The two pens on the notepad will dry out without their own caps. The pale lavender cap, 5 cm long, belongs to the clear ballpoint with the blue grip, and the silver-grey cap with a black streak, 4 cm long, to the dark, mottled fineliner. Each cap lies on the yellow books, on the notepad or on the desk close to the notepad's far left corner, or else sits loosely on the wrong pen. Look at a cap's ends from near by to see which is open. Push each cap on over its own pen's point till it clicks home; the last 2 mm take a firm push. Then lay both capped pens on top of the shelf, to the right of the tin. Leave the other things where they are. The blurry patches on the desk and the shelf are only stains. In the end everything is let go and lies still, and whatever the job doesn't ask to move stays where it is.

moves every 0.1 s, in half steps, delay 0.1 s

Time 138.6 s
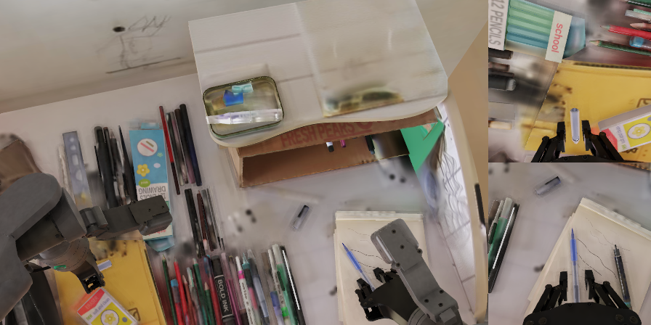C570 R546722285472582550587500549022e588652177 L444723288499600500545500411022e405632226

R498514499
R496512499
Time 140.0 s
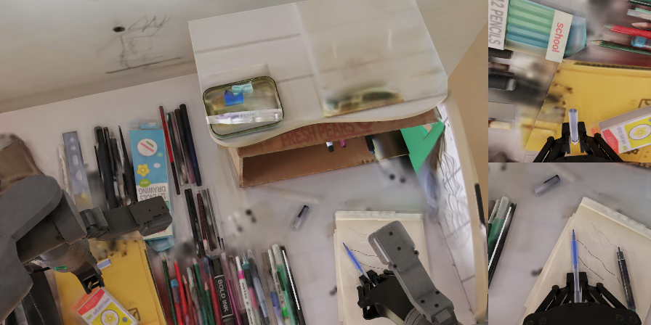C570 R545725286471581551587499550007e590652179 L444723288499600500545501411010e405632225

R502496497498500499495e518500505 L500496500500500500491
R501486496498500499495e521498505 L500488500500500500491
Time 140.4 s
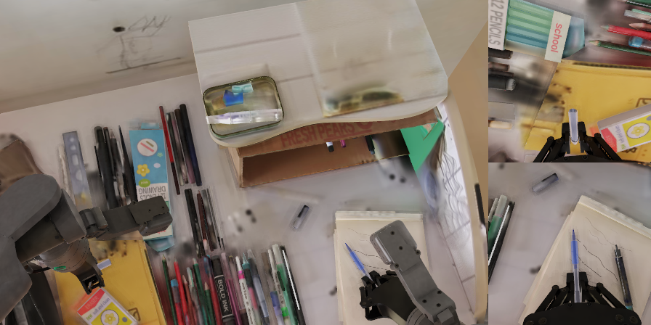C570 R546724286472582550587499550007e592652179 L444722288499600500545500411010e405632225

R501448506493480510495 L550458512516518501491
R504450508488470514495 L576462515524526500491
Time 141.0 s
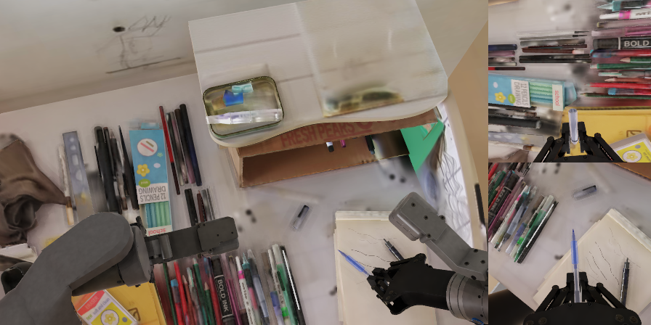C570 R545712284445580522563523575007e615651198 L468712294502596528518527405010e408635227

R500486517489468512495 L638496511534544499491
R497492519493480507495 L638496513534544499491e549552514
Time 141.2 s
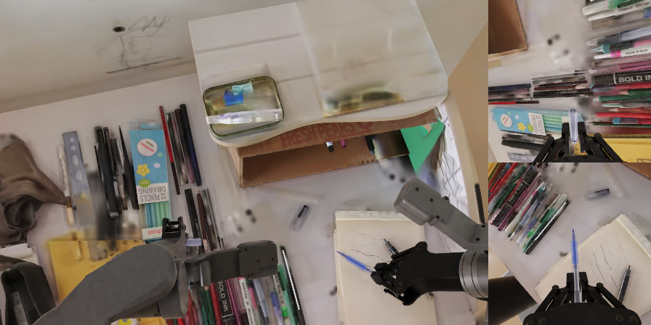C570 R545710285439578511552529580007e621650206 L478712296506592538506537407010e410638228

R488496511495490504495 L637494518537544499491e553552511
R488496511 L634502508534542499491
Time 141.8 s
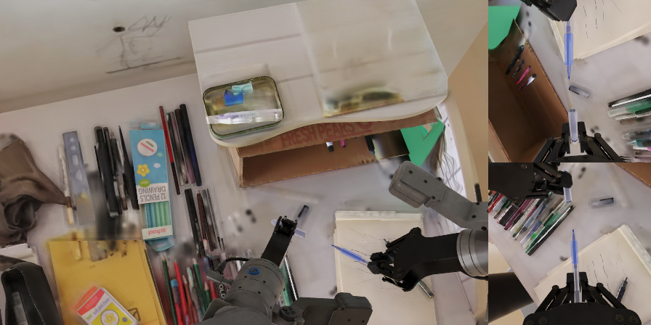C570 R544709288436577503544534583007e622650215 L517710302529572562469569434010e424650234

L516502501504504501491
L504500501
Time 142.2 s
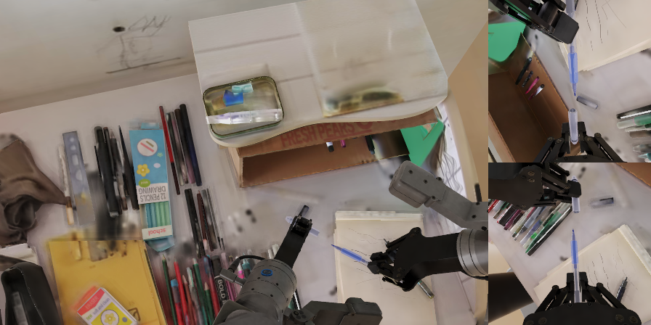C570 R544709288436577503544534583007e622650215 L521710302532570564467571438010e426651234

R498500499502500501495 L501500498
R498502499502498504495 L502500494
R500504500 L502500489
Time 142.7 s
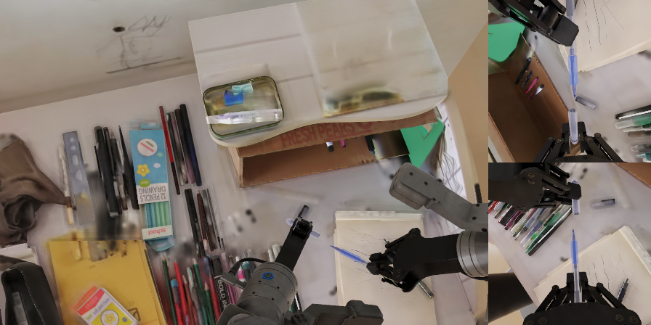C570 R544709288435576503543533584007e622651215 L521709301531570564467571438010e426652233

L510500492
L512500493
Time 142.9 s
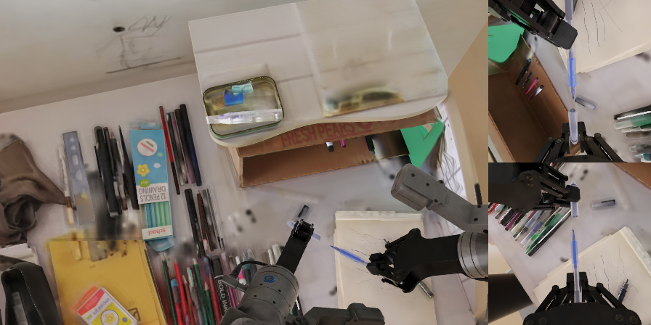C570 R544709288434575504542533584007e622651214 L522709300531570564467571438010e427652233

L506500494e505508489
R496500502 L506502494e506508487
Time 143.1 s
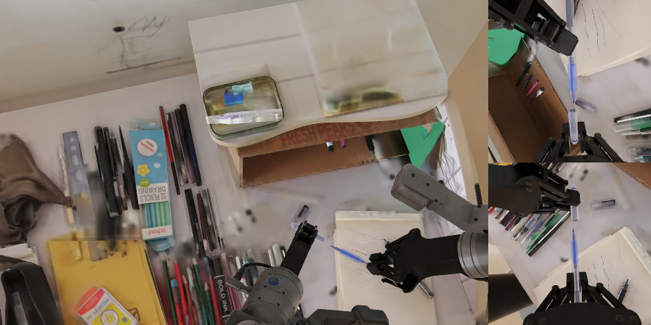C570 R544709288434575504542533584007e622651214 L523709300531570564467571438010e427652233

R492500504 L509502494
R489500505 L512500496
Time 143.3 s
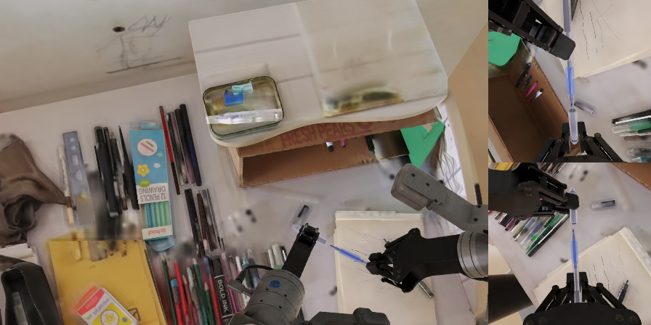C570 R544710288434575504542533584007e622651214 L523710299531570564466571438010e428653232

R491498503 L508500498
R489498502 L508500496
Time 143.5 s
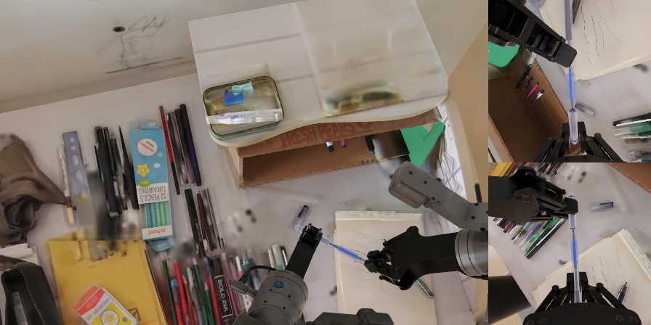C570 R543710289434575504543533584007e621651215 L524709299531570564467571438010e429654232

R488498504 L508500496
R485498504 L511500495
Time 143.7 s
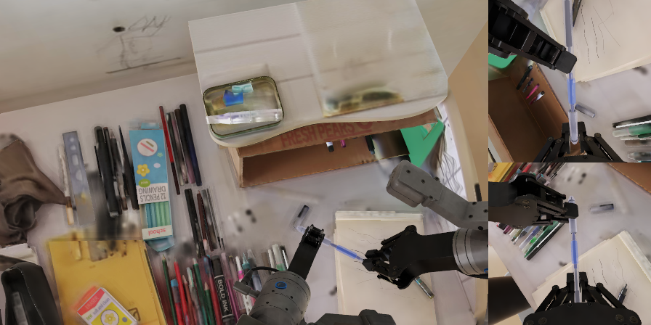C570 R542710289434575504543533584007e621651215 L525710298531570564467571438010e429654232

R491500503 L507500497e506508487
R491500503 L507500497e507510486
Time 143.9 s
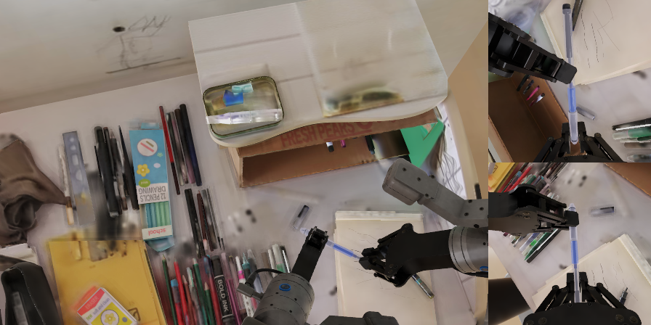C570 R541710290434575504543533584007e620652216 L526709298531570564466571438010e430655232

R489500502 L509500494
R488498504 L511500495
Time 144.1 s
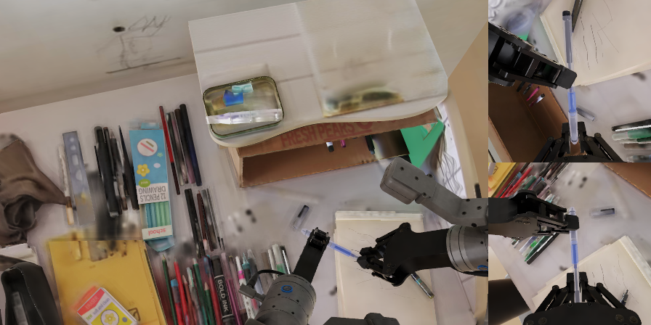C570 R541710290434575504543533584007e620652216 L526710297531570564466571438010e431655231

R491498503 L507500497
R492500502 L507500497
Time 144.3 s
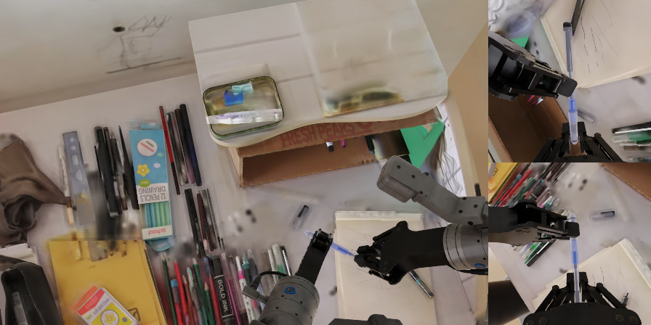C570 R539710291434575504543533584007e620653217 L527710297531570564467571438010e432656231

R489500502 L508500496
R489500502 L511500495e509510487
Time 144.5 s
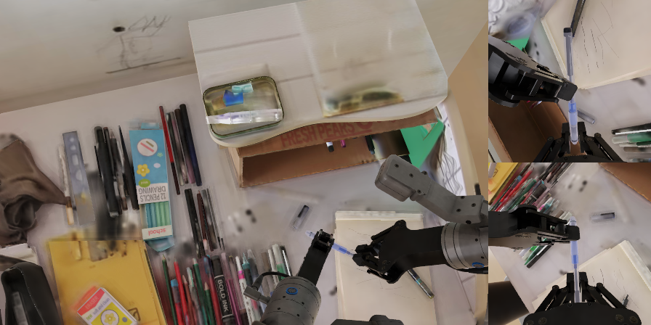C570 R539710291434575504543533584007e619653217 L528710297531570564467571438010e432656231

R488498504 L513498495e510510485
R486498503 L516498491
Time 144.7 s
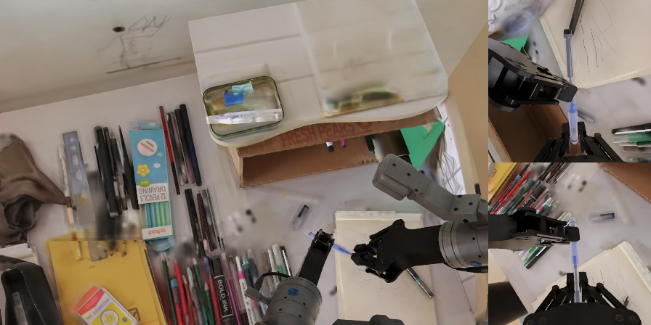C570 R539710291434575504543533584007e619653218 L528710297530570564466571438010e433657230

R485496504 L518496491
R483494503 L522496488
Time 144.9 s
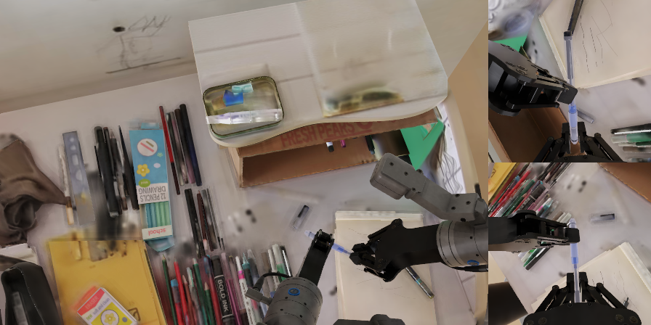C570 R538710292435575504543533584007e618654218 L527710297529571565467571438010e434657230

R482494505 L526494486501504496491
R500500500500500500495 L500500500500500500491
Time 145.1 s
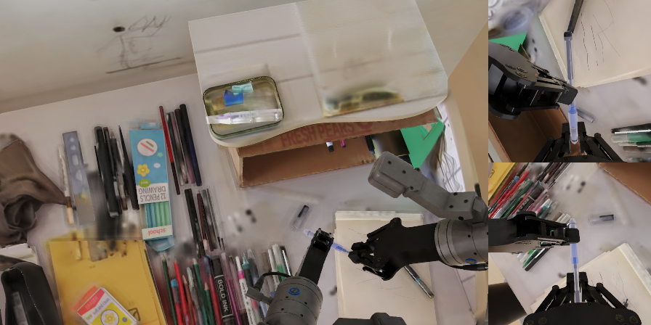C570 R538710292435576504544533584007e618654219 L527710298528570565467571438010e434658230

R500500500 L500500500
L504498498
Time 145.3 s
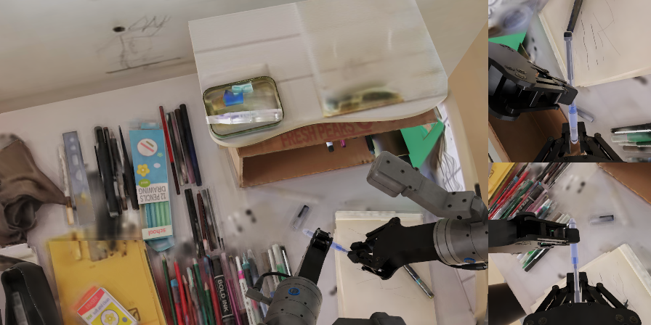C570 R538711292435576504544533584007e618654219 L527711298528570566467571438010e434658229

L504498498
L504498498
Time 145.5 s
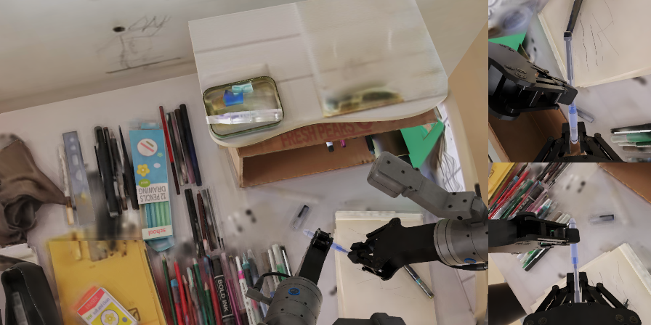C570 R538711292435576504544533584007e618654219 L527711298528570565467571438010e434658229

L504498498500500500514
L504498498500500500512
L504498498500500500510
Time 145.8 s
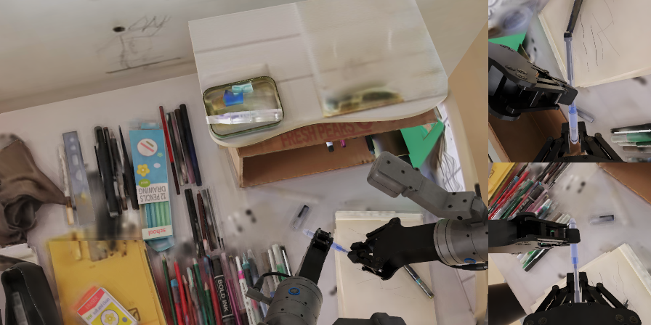C570 R538711292435576504544533584007e618654219 L527711298528570565467571438011e434658230

hold
L498500503
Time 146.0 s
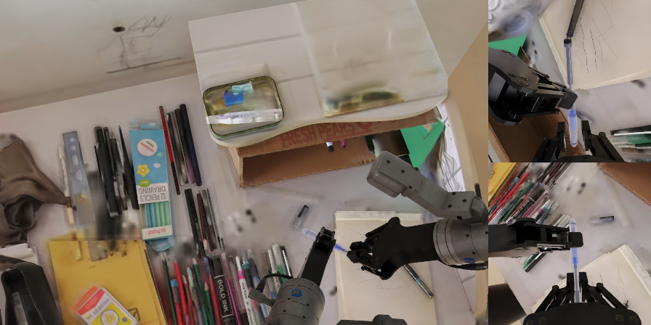C570 R537710292435576504543533584007e618654219 L528710297529571565467571438021e434658230

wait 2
L493496496
L490488491
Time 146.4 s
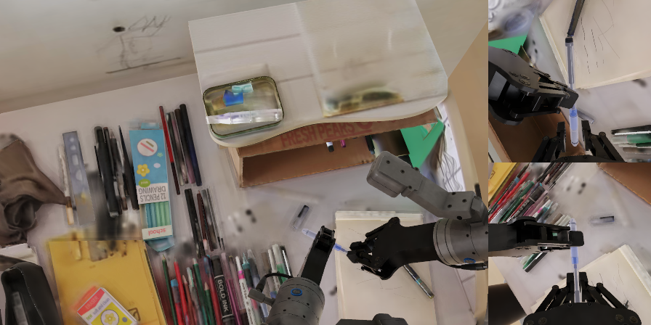C570 R537710292435576504543533584007e618654219 L528710297528570565467571438021e434658230

R501488506501498498495 L483480486498496496500
R504476512504496498495 L480474484496492492500
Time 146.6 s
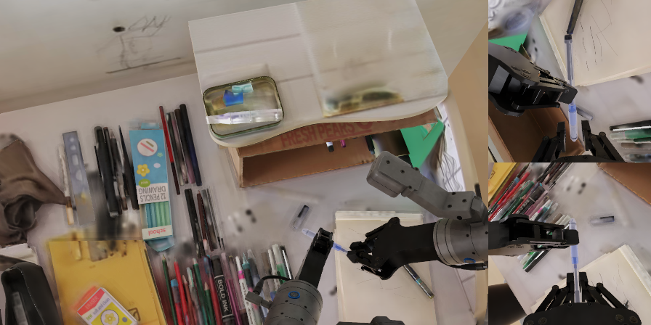C570 R537710292435576504543533584007e618654219 L527709296528570565467571437021e433657229

R509452530508494496495 L480480491490482486500e495508458
R511434544511490495495 L482486498485474480500e509518448
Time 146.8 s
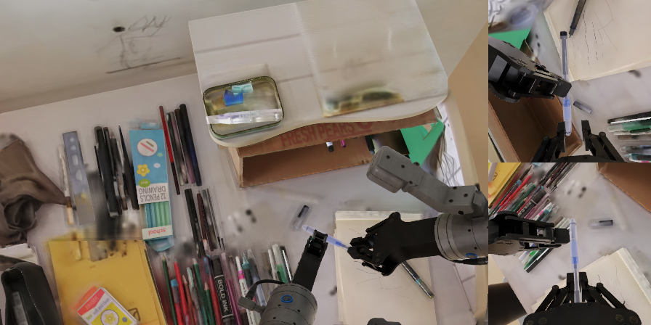C570 R537707294435576504542532585007e619653222 L524706295528571565472571435021e431657227

R514410565516486494495 L491500510479466471500
R518398577517484492495 L498508521476460467500
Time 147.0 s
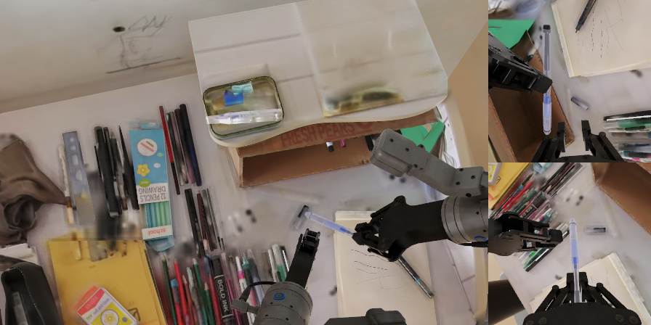C570 R538702297436577504540529587007e620652225 L523705295527572564481569430021e432658223

R518390584520482492495e536438601 L495512528476456467500
R518392587520484492495e533426602 L497514527474456468500e568532445
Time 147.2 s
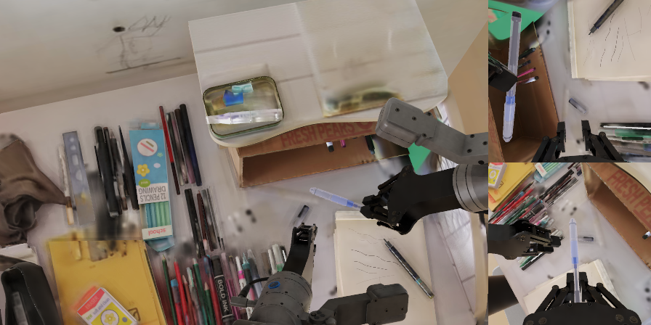C570 R540689305437578504534522592007e624647236 L523706297527575560504562422021e437662218

R518404592519486489495 L495514528474456468500e578530444
R511410594517486492495 L498516525473456465500
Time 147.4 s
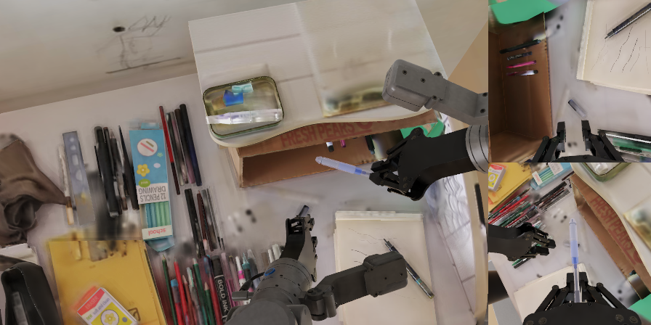C570 R541681311439579505530517594007e627641244 L523707299527577558518556419021e442664215

R497436604515488496495 L497516527475456466500
R489458616514492497495e471448586 L494516527474456468500
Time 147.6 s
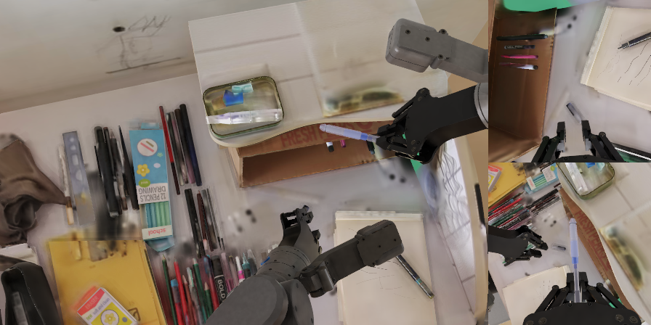C570 R542671323441580507524509597007e625635255 L524709302529579554541541419021e452667209

R477484620510494499495e455454585 L497516527474456468500
R475500630508498498495 L495516528474456468500e590502481
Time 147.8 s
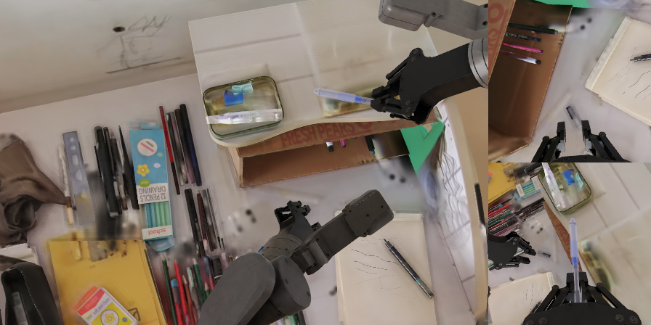C570 R540668331441580507521507597007e623631261 L524710304530580552553531421021e458668208

R469516621506498499495 L497524522477462470500e581498484
R470520612504498501495 L496530517479466474500
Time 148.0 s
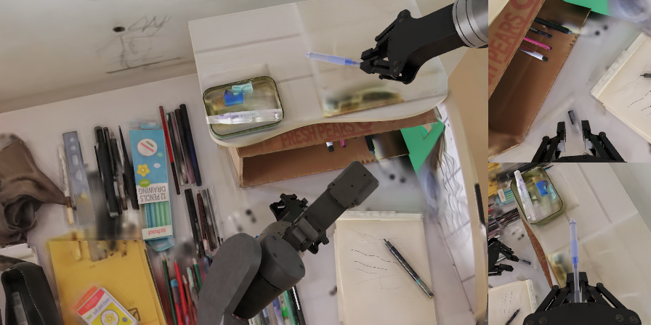C570 R538669344441580510520503598007e617628270 L524711307531581549567518428021e466668206

R479532585e438468550 L495534511487476484500
R485540562502502501495e451472537 L497534508492486490500
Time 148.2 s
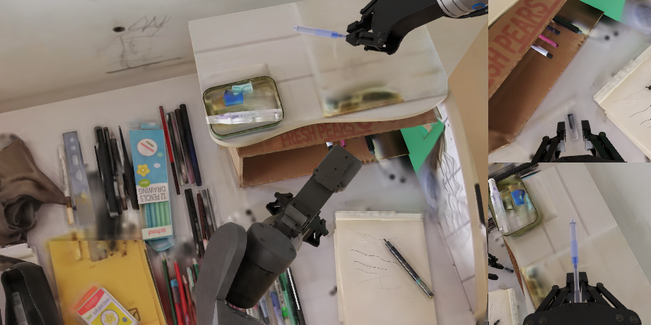C570 R535671356441580510519501598007e608626277 L524713309533582547576506436021e473668205

R498550535 L497530501494494494500e499500502
R500548514 L496522499e485502504
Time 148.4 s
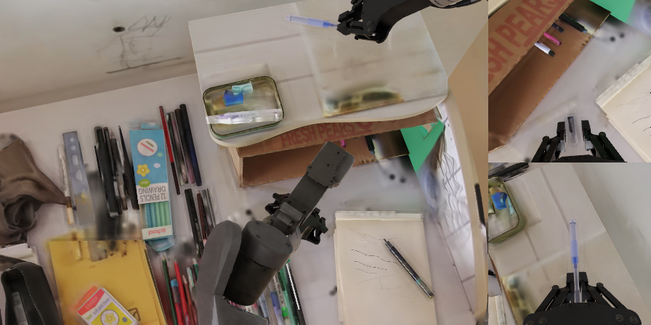C570 R533676363440580511519500598007e602623281 L524717310535581547580500440021e476667205

R499540504 L493512500
R502532501
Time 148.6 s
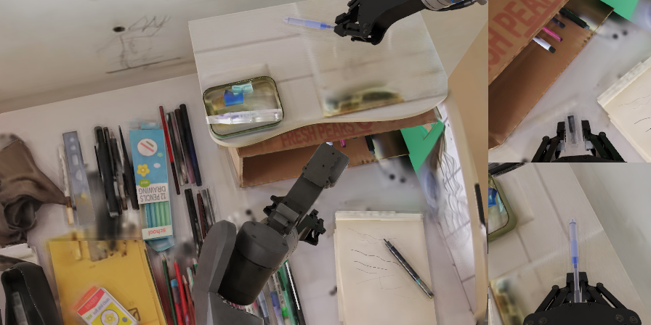C570 R533679364440579512519500598007e600623281 L523719310535582546581499441021e475668205

R501518498
R503512499
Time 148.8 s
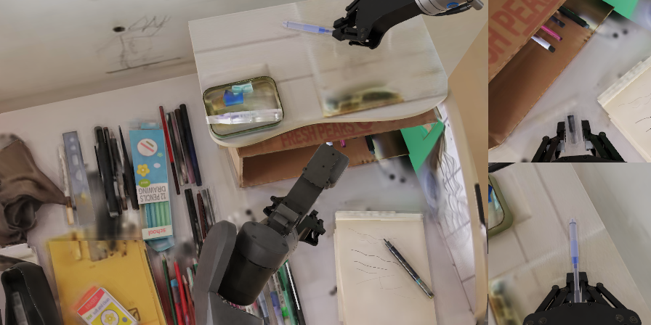C570 R533682364440579512519500598007e599624281 L523719310534582546581499441021e475668205

R501506498e506492502 Le484502506
R501504498e506492502 Le484502506
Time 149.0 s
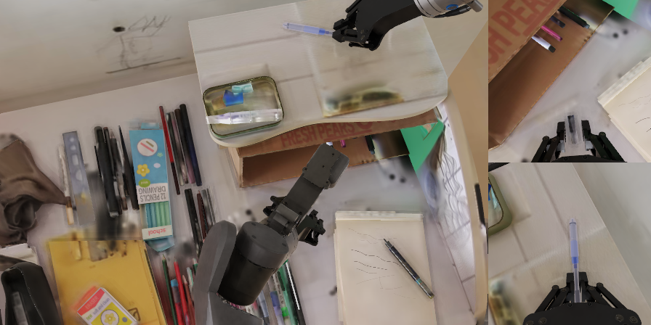C570 R532683364440579511519501598007e599624281 L523719310535582546581499441021e475668205

R506502502
R503500502
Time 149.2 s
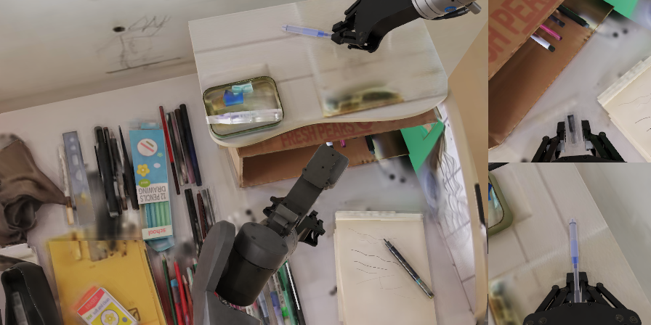C570 R532683364440579511519501598007e600623282 L523719310534582546580500441021e473668206

hold
hold
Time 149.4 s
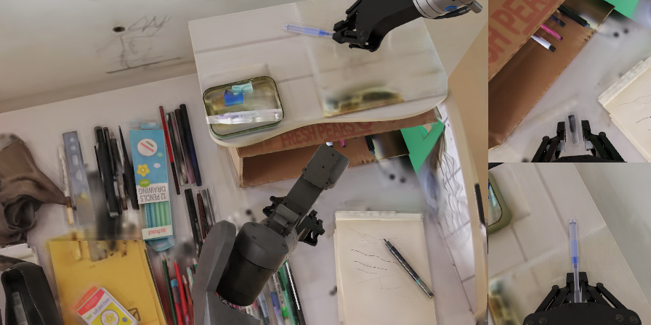C570 R533683364441580512519500598007e600623282 L523719310534582546580500441021e473668206

hold
hold
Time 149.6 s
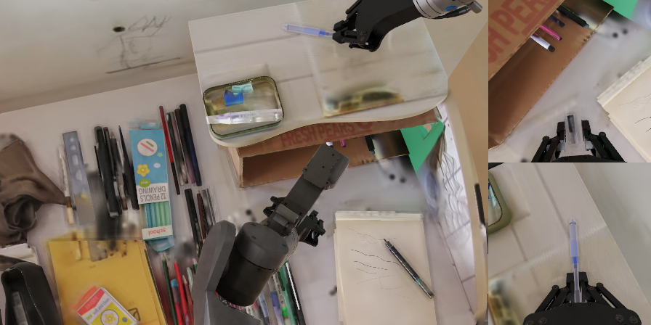C570 R533683364441580512519500598007e600623282 L523719310535582546581499441021e473668206

hold
hold
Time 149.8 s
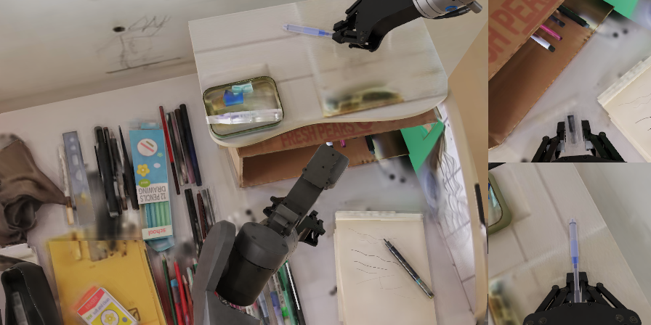C570 R533683364441580511519500598007e600623282 L523719310534582546581500441021e473668206

hold
L498502499501494503500
L496504495501490503500
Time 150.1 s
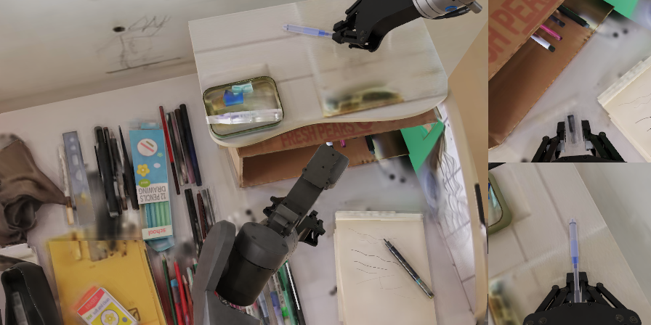C570 R533683364441580511519500598007e600623282 L523719310534582547581500441021e474668206

L498504489498488499500
L494506491498486499500
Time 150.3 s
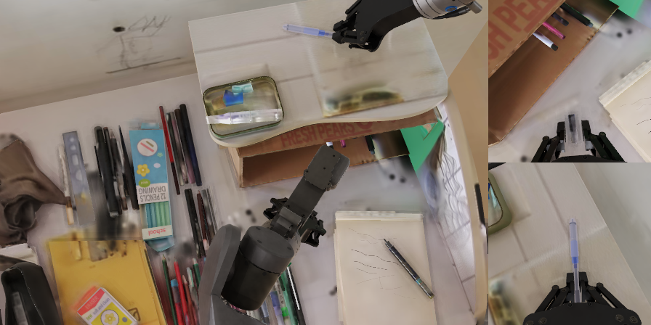C570 R533683364441580511519500598007e600623282 L523720310532582548582501443021e475668205

L496508495500492500500e497500493
L499512497e482502502
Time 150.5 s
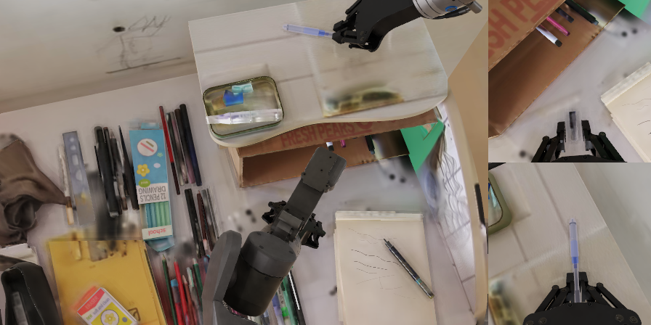C570 R533683364441580511519500598007e600623282 L522720309530582549585501447021e477667203

L496514499
L500510500
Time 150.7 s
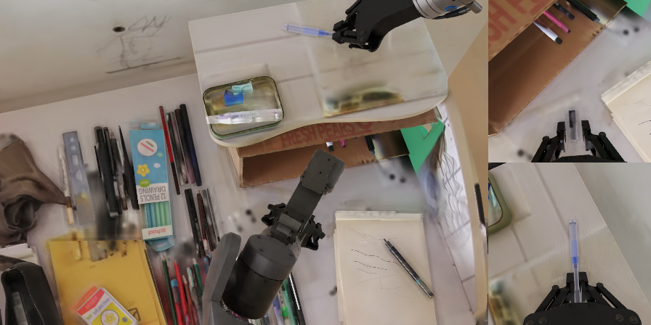C570 R533683364441580511519500598007e600623282 L522721309529582549586501448021e475667203

L500510500
L500512500e484502506
